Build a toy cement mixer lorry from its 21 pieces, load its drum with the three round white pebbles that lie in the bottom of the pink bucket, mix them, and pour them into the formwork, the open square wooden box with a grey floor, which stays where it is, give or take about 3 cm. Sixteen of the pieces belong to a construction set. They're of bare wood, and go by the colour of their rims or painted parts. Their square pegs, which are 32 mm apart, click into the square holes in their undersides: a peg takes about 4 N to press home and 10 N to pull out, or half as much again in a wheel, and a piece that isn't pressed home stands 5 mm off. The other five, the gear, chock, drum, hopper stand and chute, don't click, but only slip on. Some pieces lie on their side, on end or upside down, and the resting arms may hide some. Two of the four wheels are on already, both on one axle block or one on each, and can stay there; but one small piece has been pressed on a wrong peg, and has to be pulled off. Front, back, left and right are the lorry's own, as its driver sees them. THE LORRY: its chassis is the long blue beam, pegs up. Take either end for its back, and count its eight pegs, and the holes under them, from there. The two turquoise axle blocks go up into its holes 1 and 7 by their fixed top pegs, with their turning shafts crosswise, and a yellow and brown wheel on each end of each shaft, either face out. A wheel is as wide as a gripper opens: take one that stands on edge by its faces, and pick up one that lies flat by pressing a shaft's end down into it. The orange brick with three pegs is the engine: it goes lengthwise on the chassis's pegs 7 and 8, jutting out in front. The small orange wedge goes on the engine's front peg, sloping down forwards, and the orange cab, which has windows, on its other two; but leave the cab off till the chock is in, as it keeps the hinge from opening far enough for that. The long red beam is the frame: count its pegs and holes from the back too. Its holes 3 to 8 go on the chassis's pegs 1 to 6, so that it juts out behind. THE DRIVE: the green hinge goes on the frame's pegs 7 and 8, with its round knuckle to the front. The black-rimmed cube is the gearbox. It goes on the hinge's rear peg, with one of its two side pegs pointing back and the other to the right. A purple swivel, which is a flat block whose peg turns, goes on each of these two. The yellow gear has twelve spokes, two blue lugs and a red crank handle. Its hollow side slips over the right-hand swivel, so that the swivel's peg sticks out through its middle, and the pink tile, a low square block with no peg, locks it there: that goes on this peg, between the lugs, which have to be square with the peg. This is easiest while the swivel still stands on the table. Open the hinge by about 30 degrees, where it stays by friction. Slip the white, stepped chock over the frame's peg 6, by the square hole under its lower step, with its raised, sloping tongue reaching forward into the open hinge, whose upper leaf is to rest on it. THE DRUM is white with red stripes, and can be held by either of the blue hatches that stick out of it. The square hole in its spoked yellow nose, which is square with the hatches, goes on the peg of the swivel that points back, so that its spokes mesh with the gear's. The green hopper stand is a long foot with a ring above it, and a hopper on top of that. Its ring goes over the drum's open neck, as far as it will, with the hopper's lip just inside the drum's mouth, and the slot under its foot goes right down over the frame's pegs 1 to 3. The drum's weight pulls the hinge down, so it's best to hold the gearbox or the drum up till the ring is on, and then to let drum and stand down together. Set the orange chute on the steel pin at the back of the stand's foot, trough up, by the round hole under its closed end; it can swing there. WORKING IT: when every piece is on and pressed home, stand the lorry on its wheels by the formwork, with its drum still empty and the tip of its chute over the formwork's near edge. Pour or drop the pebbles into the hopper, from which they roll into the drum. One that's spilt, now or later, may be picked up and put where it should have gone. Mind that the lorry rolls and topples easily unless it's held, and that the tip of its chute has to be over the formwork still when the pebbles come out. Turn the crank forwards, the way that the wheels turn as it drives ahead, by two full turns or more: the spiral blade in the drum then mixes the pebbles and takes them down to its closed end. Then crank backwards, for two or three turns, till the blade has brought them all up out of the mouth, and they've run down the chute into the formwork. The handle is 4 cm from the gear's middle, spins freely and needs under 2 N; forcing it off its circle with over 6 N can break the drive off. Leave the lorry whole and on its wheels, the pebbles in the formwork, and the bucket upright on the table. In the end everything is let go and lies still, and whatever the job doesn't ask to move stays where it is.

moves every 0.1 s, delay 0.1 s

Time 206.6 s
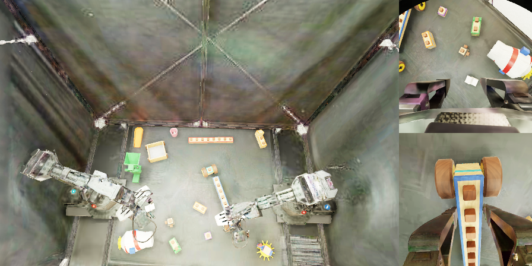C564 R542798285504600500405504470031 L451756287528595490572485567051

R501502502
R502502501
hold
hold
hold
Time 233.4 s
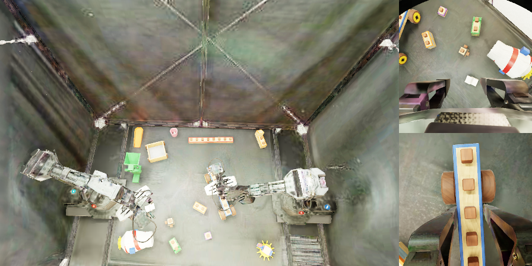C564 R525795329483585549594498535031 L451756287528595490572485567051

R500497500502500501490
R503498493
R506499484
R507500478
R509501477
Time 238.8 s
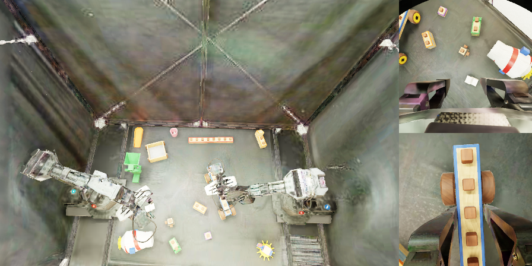C564 R525796329483585550594498535031 L451756287528595490572485567051

hold
R499499501
R498498502
R499500502
hold
R500501500499500500490
R500502500
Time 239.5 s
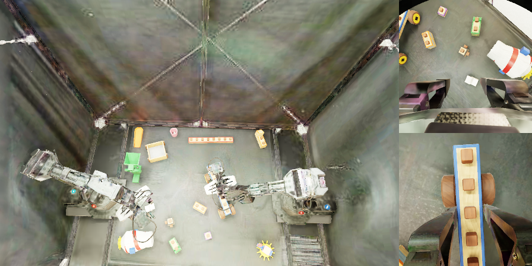C564 R525795330483585550594499535031 L451756287528595490572485567051

R500503500498500500490
R500504499
R500503499
R501502499
R501502499
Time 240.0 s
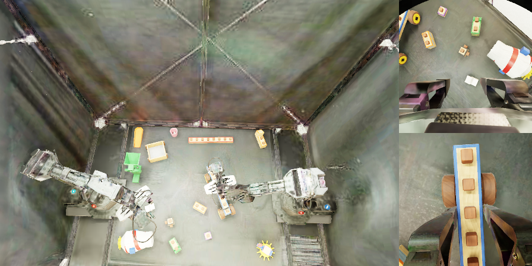C564 R525796330483586548594499535031 L451756287528595490572485567051

R501502499
R501502499
R501502499
R501502499
R501501500
R501501500
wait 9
R501499500
R501498500501500500490
R502497499
R502496499502500501490
R503498500
R501498500501500500490
R501498500
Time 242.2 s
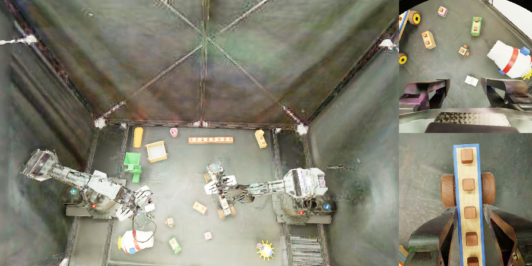C564 R525796330483586549594499534031 L451756287528595490572485567051

hold
R500498500
R500498500
R500497500
R499497500
R500498500
R499497500
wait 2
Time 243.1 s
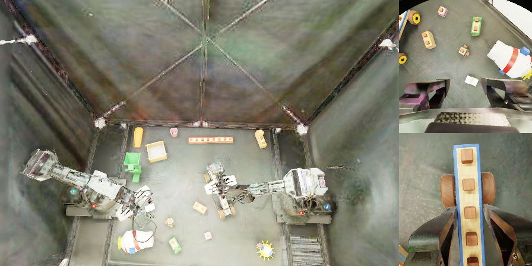C564 R525796330483585549594499534031 L451756287528595490572485567052

hold
R499498500
R499498500
R499498500
hold
R500498499
R501498498
R501501498
R501503499499500500490
R500504500
R501504501498501499490
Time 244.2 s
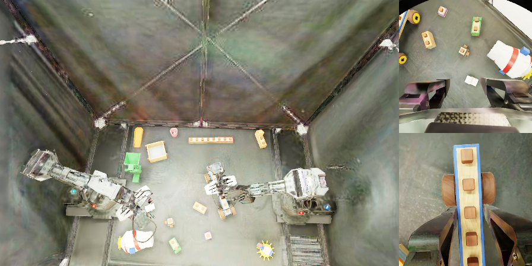C564 R525795329482585549594499535031 L451756287528595490572485567052

R502504501
R502504501
R501504502
R501503502
R501503502
R500503502
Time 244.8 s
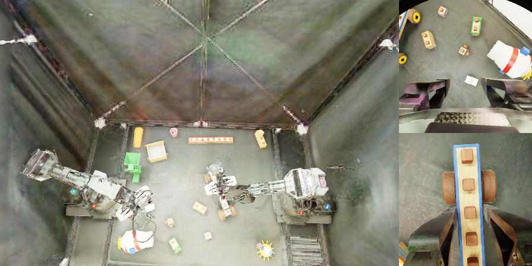C564 R525796329483586548594500535031 L451756287528595490572485567052

R500502501
R500502500
hold
hold
hold
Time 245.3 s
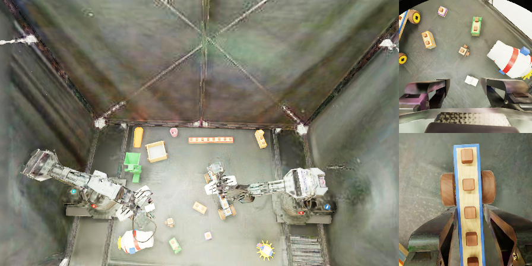C564 R526796329484586548594499534031 L451756287528595490572485567052

hold
hold
hold
hold
R499500500
R499501499499499500490
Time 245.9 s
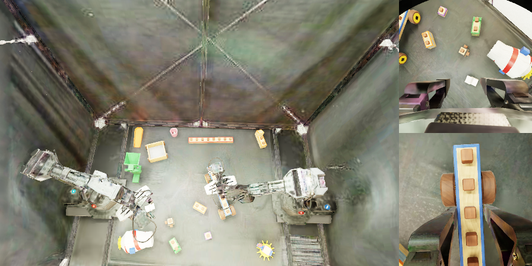C564 R525796329484586548594499534031 L451756287528595490572485567052

R501502498
R502503496
R503502496
R503502496499500500490
R503502497
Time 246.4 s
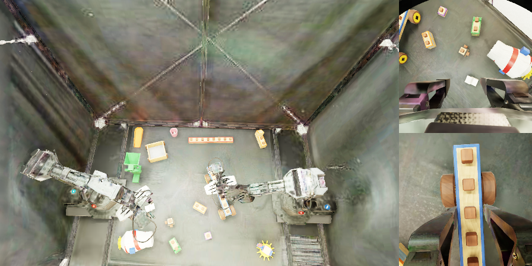C564 R525797329483587547594499535031 L451756287528595490572485567052

R503502497
R504502498
R503501498
R503501498
R502501498
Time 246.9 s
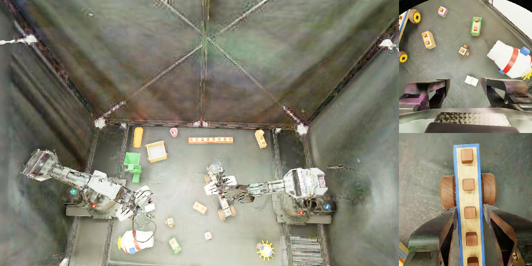C564 R525797328483587546594499535031 L451756287528595490572485567052

R502500499
hold
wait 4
R500499499
R501500498499500500490
R501500498
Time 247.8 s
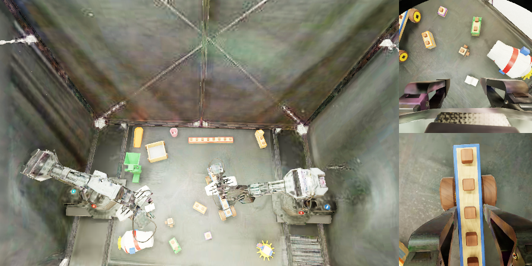C564 R526797328483587546594499535031 L451756287528595490572485567052

R501500498
R500502499498500499490
R499504500
R500505500498500498490
R501508500
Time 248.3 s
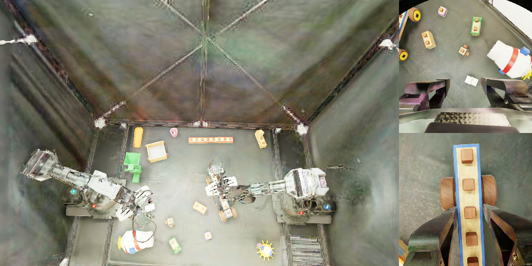C564 R527797327484588545594500535031 L451756287528595490572485567052

R502509499498500498490
R502510499498501498490
R503512499498501497490
R503512498498501497490
R504513498497501497490
R505515498497501496490
R500500500500500500490
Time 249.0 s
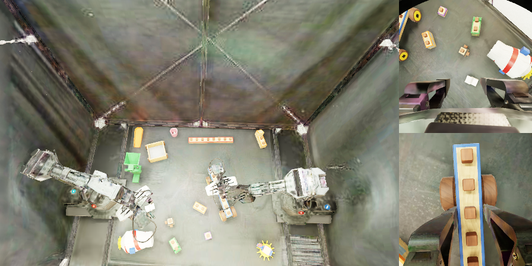C564 R526797327484588544594500534031 L451756287528595490572485567052

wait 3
R501501500
R500499499
R501499497
R502499495
R503499494501499500490
R503499493
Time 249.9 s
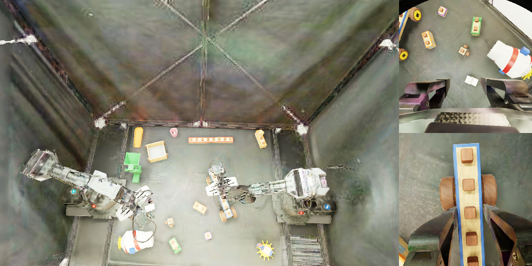C564 R527797326484588544594500534031 L451756287528595490572485567052

R502498494
R502499494
R502499497
R501499498
hold
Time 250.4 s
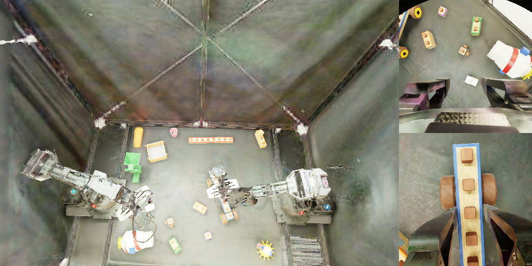C564 R528797324483588545594500535031 L451756287528595490572485567052

hold
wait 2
R500499500501500500490
R500497500
R500498498
R501498496
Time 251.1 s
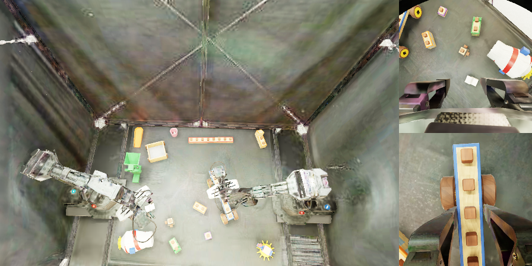C564 R528797324484588545594499535031 L451756287528595490572485567052

R502498494
R501498493
R502499493501500501490
R502499493
R501499495
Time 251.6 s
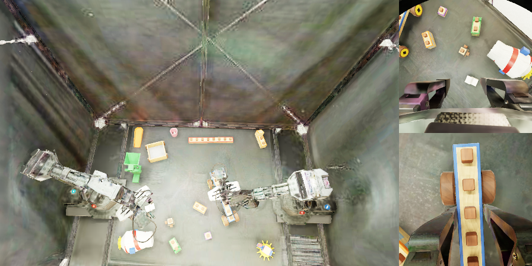C564 R529796321483587546594500535031 L451756287528595490572485567052

R500499497
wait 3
R498501503
R496500505
R497500505
R496501507
R495501508
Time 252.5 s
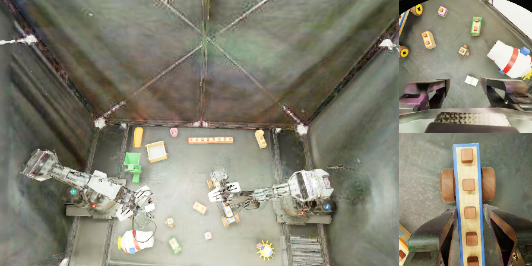C564 R529796321483587546594500535031 L451756287528595490572485567052

R496502507499501500490
R497502505
R496502502498500499490
R497503502
R496502502
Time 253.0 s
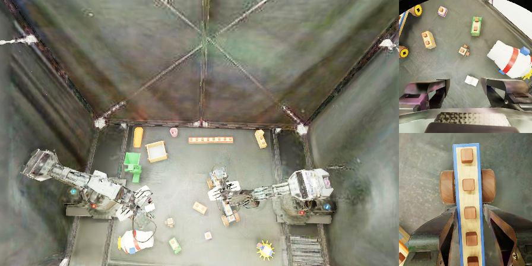C564 R529796322483588545594500535031 L451756287528595490572485567052

R496502502
R497502501
R498502501
hold
hold
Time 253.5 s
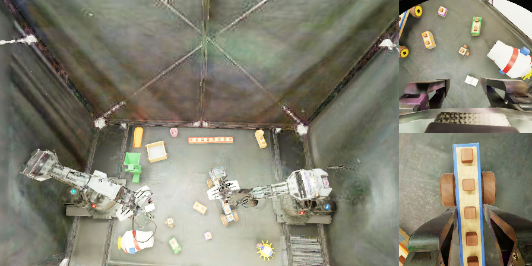C564 R528797323484588545594500535031 L451756287528595490572485567052

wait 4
R501499499
R502499498
R503499495501500500490
R503498493
R504498492
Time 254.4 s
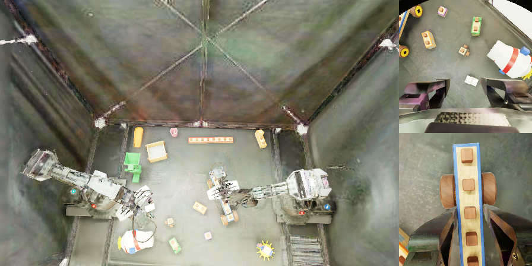C564 R528797322484588545594499535031 L451756287528595490572485567052

R505498491
R505499493
R504498495
R504499497
R504498497
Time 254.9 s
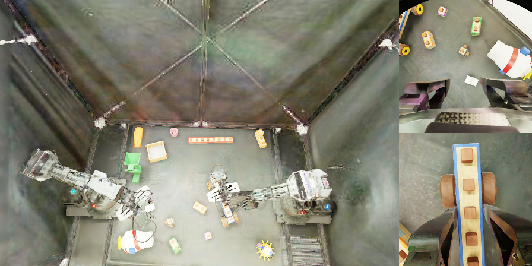C564 R529797320484588545594499535031 L451756287528595490572485567052

R504498498
R504498498
R503498498
R502499500
hold
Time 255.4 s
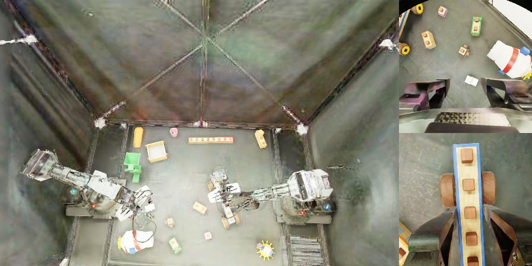C564 R529797320484588545594499535031 L451756287528595490572485567052

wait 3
R500499499
R501499498
R502500495
R502500493
R502500494
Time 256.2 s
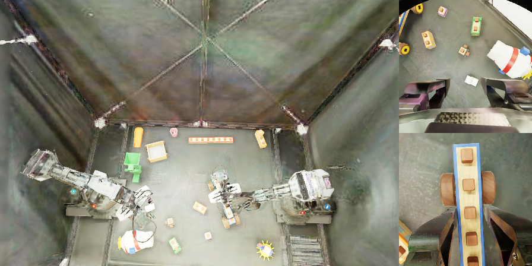C564 R530796318484588545594500535031 L451756287528595490572485567052

R501500497
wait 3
R499501501
R498501503
R498502503
R498503502499500500490
R500503500
R502502498
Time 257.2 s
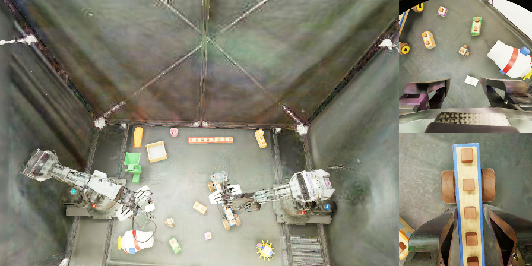C564 R530796318483588545594500535031 L451756287528595490572485567052

R503502498
R502502497
R502502497
R502502499
R501502499
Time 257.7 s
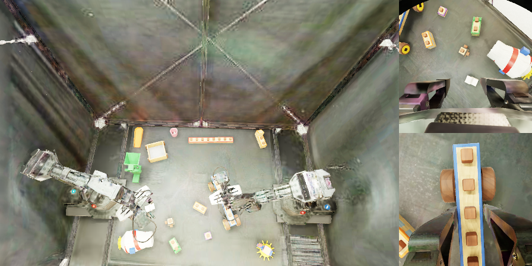C564 R530796317483588545594500535031 L451756287528595490572485567052

R501502499
R501502499
R501502499
R501502500
R501502500
R501502500
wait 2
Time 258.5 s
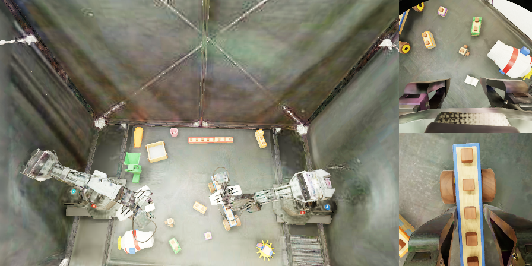C564 R531796317483588545594500535031 L451756287528595490572485567052

hold
R499502500
R498503500
R501509500498500498490
R504514499496501497490
R504512500497501497490
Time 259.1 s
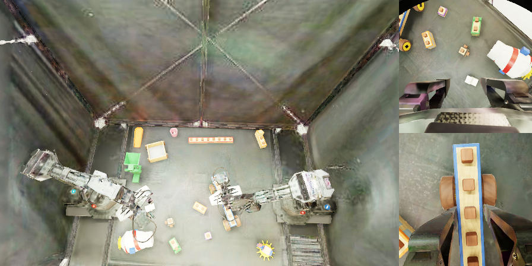C564 R531797317484588544594500534031 L451756287528595490572485567052

R505515499497501496490
R506518499496501496490
R506518499496501496490
R505517498496501496490
R506517496497501496490
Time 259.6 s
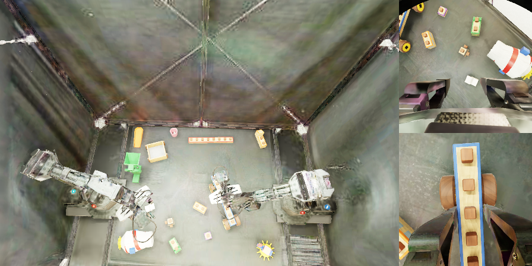C564 R530797318484589543594501534031 L451756287528595490572485567052

R503510497498500497490
R500503497499499499490
R500504498
R501506497
R501506497
R501506498
R501506498
R501505498
R501506498
R501506497
R501506497
R501503498500500499490
R502499498501500500490
R503499496
R503499493
R504498492
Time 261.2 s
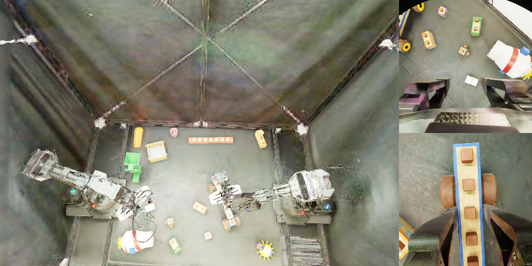C564 R531797316484589543594501534031 L451756287528595490572485567052

R504499491501500501490
R504498490
R504497491
R503497494
R503497495
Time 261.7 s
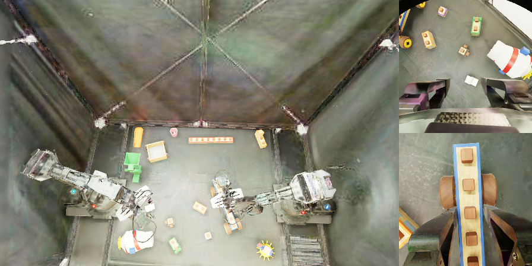C564 R532797313483588544594501534031 L451756287528595490572485567052

R503497494501500500490
R502497495
R502497496
R502497497
R501497498
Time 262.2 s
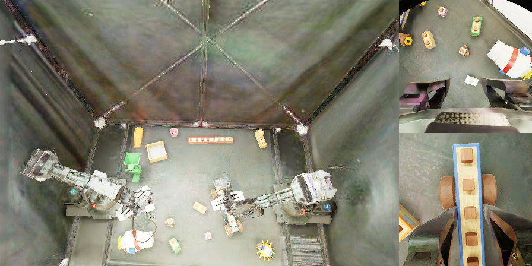C564 R533797311484588544594500534031 L451756287528595490572485567052

R501496499
R500496500
R500496500
R499496501
R500496500
R500497500
R499497500
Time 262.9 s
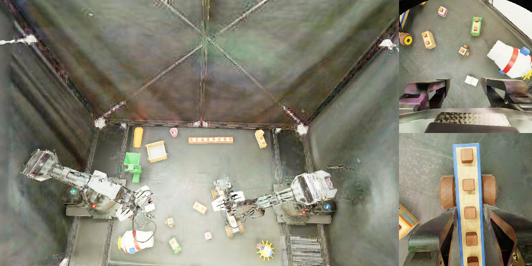C564 R534797310484588545594500534031 L451756287528595490572485567052

R499498500
R498499500
R498499500
R499499500
hold
R501496499502501502490 L515500498496494502500
R503492498504502502490 L530501496493489503500
R504492497505502502490 L534499497492487502500
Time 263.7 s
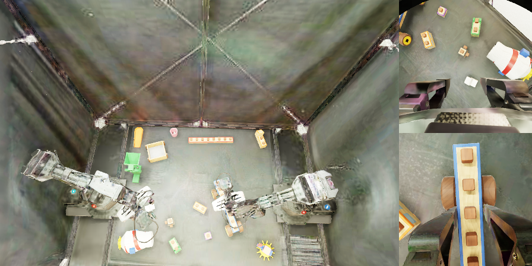C564 R534795310482587547594501533031 L455756287527596489569489571052

R511495496504506501490 L536500498492486502500
R518496496503510500490 L539502499491486502500
R518498497502510500490 L535502499492487502500
R522500495501512499490 L536503502492487502500
R526501493500515499490 L538504503491486502500
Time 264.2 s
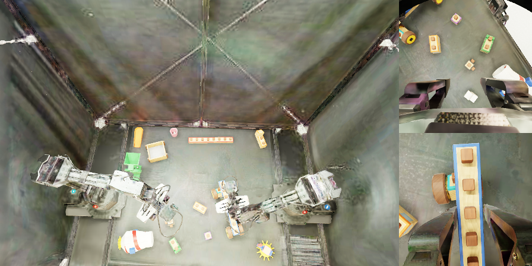C564 R539793308487584552598502521031 L470759286525595483554501584052

R525501493499514499490 L536504505492487501500
R526502493500514499490 L537505507492487501500
R527502493500515499490 L538507508492486501500
R526502493500514498490 L536506509492487501500
R518502496500508498490 L536507512492487501500
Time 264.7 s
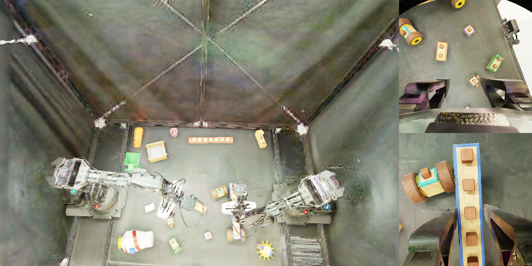C564 R550793304498585553600502500031 L485763289524594477536513593052

R510502499500504499490 L536508514492486501500
R505502500 L535508514492486500500
R504502501 L535509516492486500500
R503502501 L535510518492486500500
R503502501 L534510519492486500500
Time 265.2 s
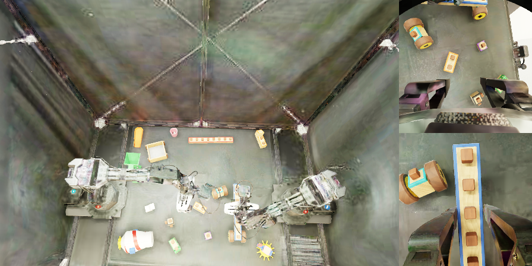C564 R551793304500585553600502497031 L500770296526592472515525596052

R503502500 L533510521493486499500
R502501501 L532511522493487499500
L532511523493487499500
L530512525493486499500
L528513526493486499500
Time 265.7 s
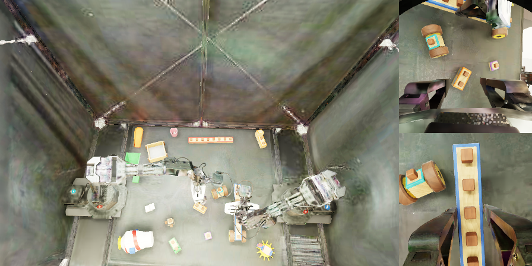C564 R552793304500585553600502496031 L513779305530590468495535593052

L529512527493486499500
L520504518495491498500
L517504518495491498500
L518505518496491498500
L518507518496491498500
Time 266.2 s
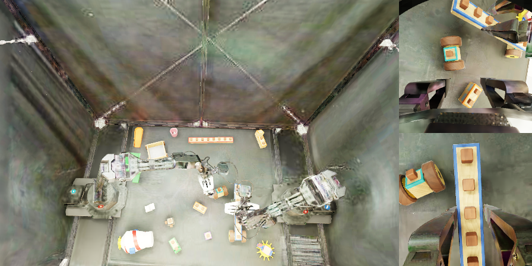C564 R552793304500585553600502496031 L521787313533588465480543588052

L516504517496492498500
L512499512497494498500
L510498507499496498500
L509499503499498498500
L509499502499498497500
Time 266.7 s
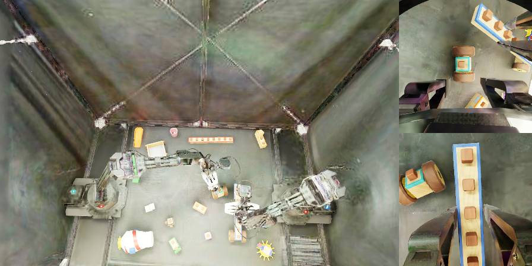C564 R552793304500585553600502496031 L525793318535587465472545585052

L508497501499498497500
L508496501500498497500
L508497501
L508496501
L507494501
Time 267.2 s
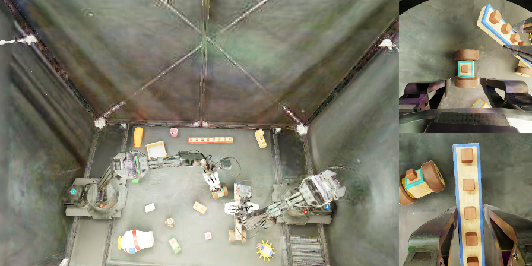C564 R552793304501585553600502496031 L527797318536587465471546584052

L506492500
L505489500500499497500
L505488500500499497500
L504489499
L504488500
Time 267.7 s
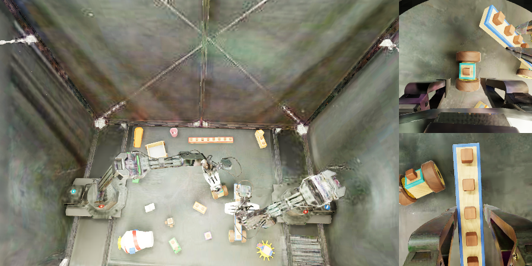C564 R552793304501585553600502496031 L528797318537586465470546583052

L503489499
L502490499
L502491499
L502492500
L501495499
L500497499
L500498499
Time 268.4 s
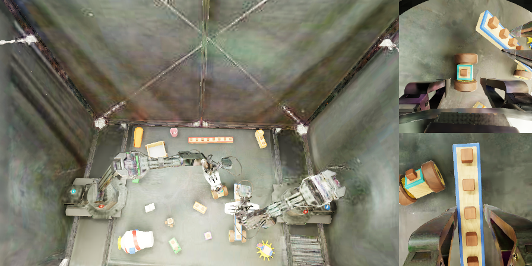C564 R552793304501585553600502496031 L528795319538586465471547583052

hold
hold
hold
L499505501494501499500
L498510503489500498500
L498515505488499498500
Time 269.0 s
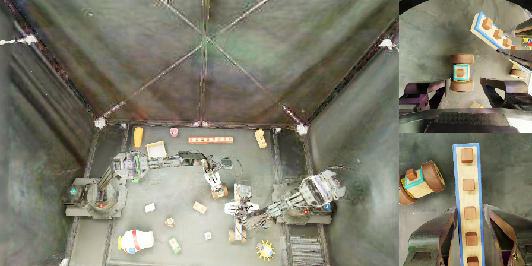C564 R552793304501585553600502496031 L529793317540583462473550582052

L497522508489498499500
L500525501493499501500
L502526495496500502500
L501522496
L501519495
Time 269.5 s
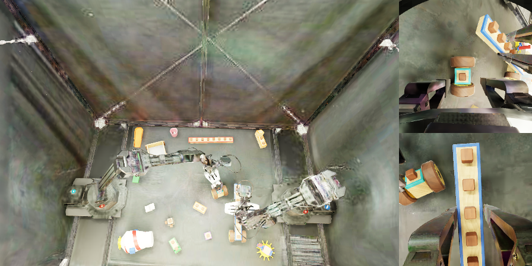C564 R552793304501585553600502496031 L530798318543577454474560576052

L503518494
L503519495
L501517496
L501515498
L501516498
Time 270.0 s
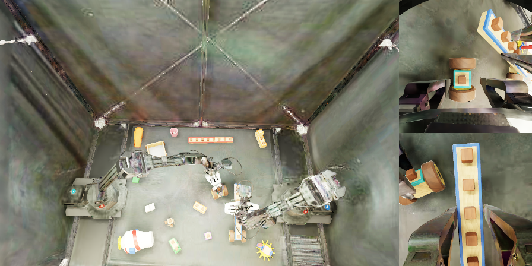C564 R552793304501585553600502496031 L532800316543577454474560576052

L502518496
L502518495
L501515496
L499512498
L499511501
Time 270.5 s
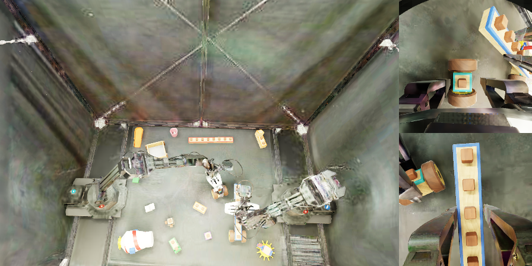C564 R552793304501585553600502496031 L533802314543577454474560576052

L499512501
L499511501
L498512500
L498508500
L499505501
